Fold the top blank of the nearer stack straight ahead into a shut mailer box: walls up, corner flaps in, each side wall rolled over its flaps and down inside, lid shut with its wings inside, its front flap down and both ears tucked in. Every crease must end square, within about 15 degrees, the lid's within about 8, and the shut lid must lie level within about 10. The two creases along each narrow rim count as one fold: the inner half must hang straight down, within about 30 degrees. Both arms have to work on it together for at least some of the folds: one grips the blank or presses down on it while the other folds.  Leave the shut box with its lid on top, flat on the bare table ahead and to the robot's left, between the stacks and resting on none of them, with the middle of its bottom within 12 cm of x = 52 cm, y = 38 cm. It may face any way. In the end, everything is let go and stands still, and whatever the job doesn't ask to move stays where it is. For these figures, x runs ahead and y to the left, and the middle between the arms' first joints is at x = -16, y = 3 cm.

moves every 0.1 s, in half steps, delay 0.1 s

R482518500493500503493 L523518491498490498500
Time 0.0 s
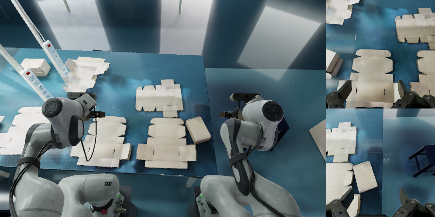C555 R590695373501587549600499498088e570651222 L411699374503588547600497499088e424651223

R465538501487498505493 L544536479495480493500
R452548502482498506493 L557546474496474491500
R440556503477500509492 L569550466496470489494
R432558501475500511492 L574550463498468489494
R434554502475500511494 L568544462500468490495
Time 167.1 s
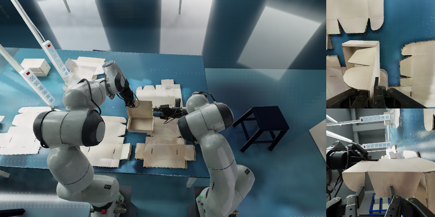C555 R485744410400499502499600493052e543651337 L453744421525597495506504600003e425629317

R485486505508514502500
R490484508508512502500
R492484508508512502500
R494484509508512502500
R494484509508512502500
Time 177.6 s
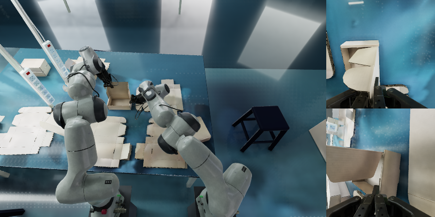C555 R438775453422561512562578508000e520685342 L406753471525597503500497600003e412662354

R491516525503504503500 L501502506
R493516523503504503500 L502502509
R494514517 L501502513
R497510514 L501502515
R497508512 L501502515
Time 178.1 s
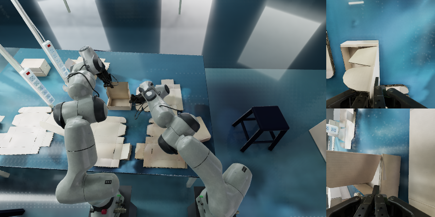C555 R436776454421560513561579507000e520687342 L406753471525597503500497600003e412662355

R502508511 L501502515
R502508509 L501502515
R503506507 L501502515
R503506505 L501502515
R503506505 L501502515
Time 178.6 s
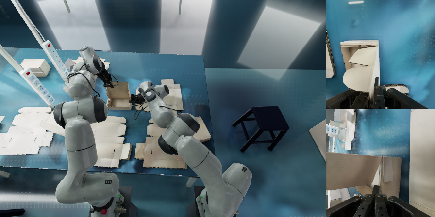C555 R436777455421559514561579507000e520688343 L406753471525597502500498600003e412663355

R505504503 L499502512
R505504503 L499502512
R505504503 L500502510
R505504503 L500502510
R508504502 L500502510
R510504502 L500502510
R512504501 L500502510
R514504501 L500502510
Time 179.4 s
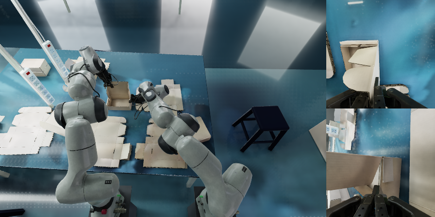C555 R436777456421559514561579507000e520688343 L406753472525597502501498600003e412664355

R515504497 L500502510
R510498492 L500502510
R506496489 L500502510
R503488488 L500502510
R499482487 L500502510
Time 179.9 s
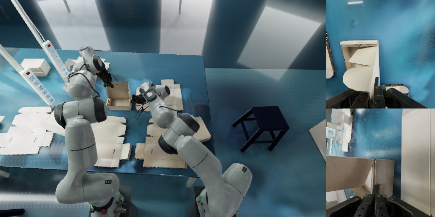C555 R439780457422561515562578507000e520689343 L406753472525597502501498600003e412664356

R497482487 L500502510
R497482487 L500502510
R497482487 L500502510
R497482487 L500502510
R497482487 L500502508
R499484487 L500502508
R501488488 L500502508
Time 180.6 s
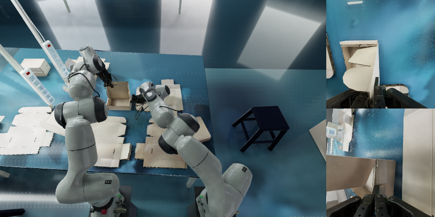C555 R438778457422560515562578508000e520689343 L406753472525597502501498600003e412664356

R502494490 L500502508
R503500495 L500502508
L500502508
L500502508
L500502508
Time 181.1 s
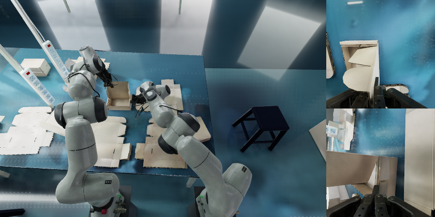C555 R439777455421560514561579507000e520687342 L406753472525597502501498600003e412664356

R497500503 L500502508
R497500503 L500502508
R497500503 L500502508
R497500503 L500502508
R497500503 L500502508
R497500503 L500502508
R497500503 L500502508
R497500503 L500502508
R497500503 L500502508
L500502508
L500502508
L500502508
R500504502 L500502508
R500504502 L500502508
R493494503 L500502508
R487482505 L500502508
R470484506 L500502508
R458490503 L500502508
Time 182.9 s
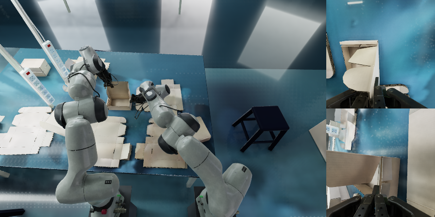C555 R437776455421559514561579508000e520687342 L406753472525597502501498600003e412664356

R463500502 L500502508
R467516501 L500502508
R475526503 L500502508
R482528506499502494500 L500502508
R492526508501504494500 L500502508
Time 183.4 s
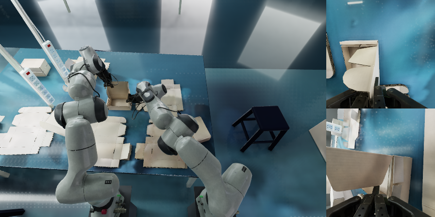C555 R431775455420558513560580509000e519690343 L406753472525597502501498600003e412664356

R500520510501504496500 L500502508
R510512510501504496500 L500502508
R514506511 L500502508
R520504511 L500502508
R526504510 L500502508
R526504510 L500502508
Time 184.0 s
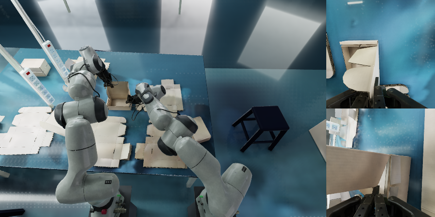C555 R430778455420559513560579509000e519693343 L406753472525597502501498600003e412664356

R525504508 L500502508
R521504505 L500502508
R518504502 L500502508
R516504501 L500502508
R515504499 L500502508
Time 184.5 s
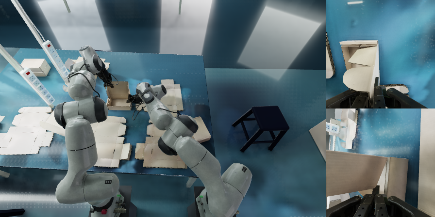C555 R431778456420559513560579509000e520693343 L406753472525597502501498600003e412664356

R515504499 L500502508
R513504499 L500502508
R511504498 L500502508
R507504497 L500502508
R501502496 L500502508
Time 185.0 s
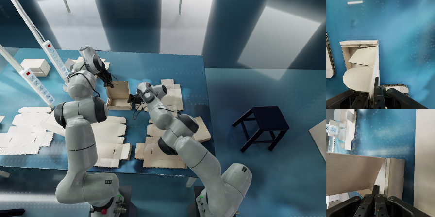C555 R433778456421559514561579508000e520692343 L407753472525597502501498600003e412664356

R499502496 L500502508
R499502496 L500502508
R499502496 L500502508
R499502496 L500502508
R499502496 L498502508
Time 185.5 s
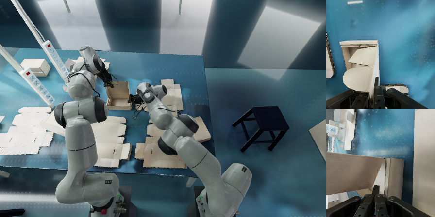C555 R433778456421560515561579509000e520692343 L407753472525597502501498600003e412664356

R497502495 L498502508
R497502497 L498502508
R497500497 L498502508
L498502508
L498502508
L498502508
L498502508
R498490500 L498502508
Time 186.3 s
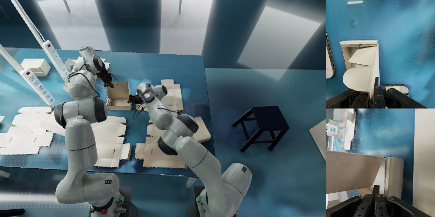C555 R433778456421560514561579509000e519691343 L407753472525597502501498600003e412664356

R497480497498502500500 L498502508
R509462498 L498502508
R521444498 L498502508
R549434502 L498500508504498501497
R571432503 L498498508506498501497
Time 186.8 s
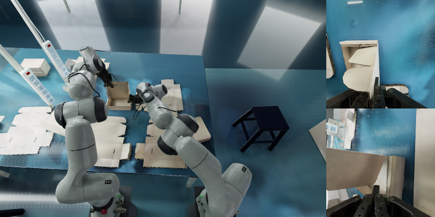C555 R434776455422561514562578509000e520688342 L407753472525597502501498600003e412664355

R563446502 L498498508506498501497
R564454500 L499498496520498500497
R564458500 L500498484534498501497
R548460506 L498500461545500502497
R534460514 L499498430545500502497
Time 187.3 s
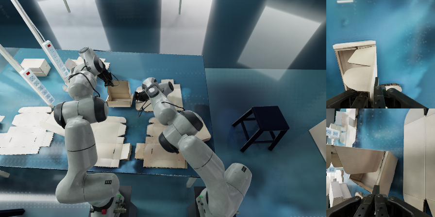C555 R444770456423561515563577507000e522679341 L407754476525596510500490599003e412662355

R518460522 L499494412545502502497
R510462529 L499492403545502502497
R505466532e520506521 L499494403547502502497
R502468537 L498496407546502504497
R498468538 L499500412546502506497
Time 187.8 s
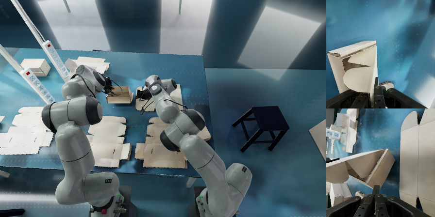C555 R450766458423562515564577508000e524676341 L407757471526586543497456590003e412646342

R496470536499500506500 L499500420541504507497
R494476529499500506500 L496496434531504509497
R489482524497500505500 L494494445526504510497
R487486520497500505500 L493490457521504509497
R486486519 L494492462523504509497
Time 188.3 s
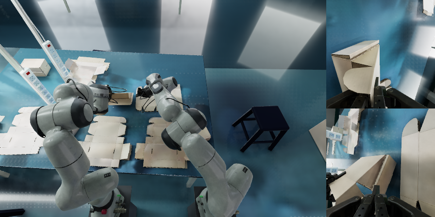C555 R450764460423562515563577509000e525676343 L407761462526573563496436577003e406642336

R487488520 L493492468523504509497
R486488519 L492498470528504510497
R483488521 L494502472531504509497
R481488520 L495502476531504509497
R483490521 L494498480521504507497
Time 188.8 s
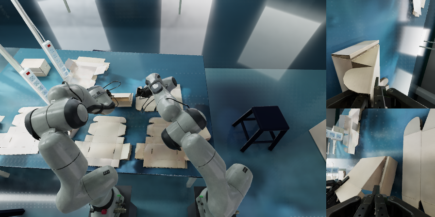C555 R449763460422561515563577508000e525676343 L407763458525564573496425566003e402642334

R483492521 L492496482517504508497
R483494523 L494496480517504506497
R483494523 L495498478519504506497
R481492522 L497502477521504507497
R481492522 L497502477519504506497
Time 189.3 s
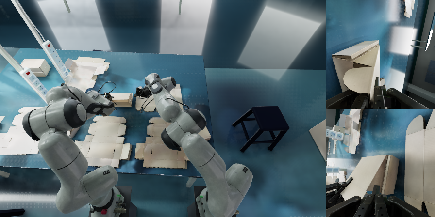C555 R448763460422561515562578508000e525677343 L407765457525553581497417555003e401642334

R485492523 L500496480515504507497
R487494524 L500492482509504506497
R489494522 L501488484505504505497
R491494523 L501488486503504505497
R491494523 L501488486503504507497
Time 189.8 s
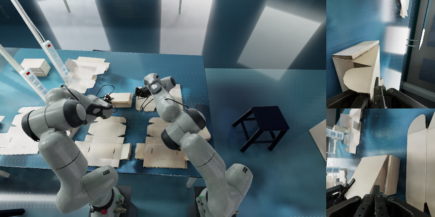C555 R447763460422561514562578508000e525678343 L406767456524547585497413549003e400642334

R491492523 L501488486503504507497
R490488518 L501488486
R489486512 L501488486
R491486504 L501488486
R494490499 L501490488
